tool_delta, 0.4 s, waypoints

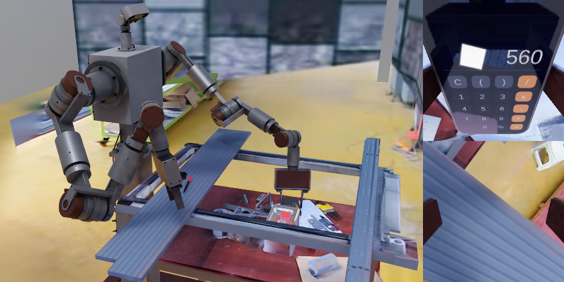R -112 680 1313, 24 97 -7, 33 -15 -93, 84. L 347 952 1799, -1 99 -17, 100 0 -7, 78. Camera 985, 0 34 94, 100 0 0

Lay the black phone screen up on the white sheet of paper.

R498498501500500500500 L499499504500499500459
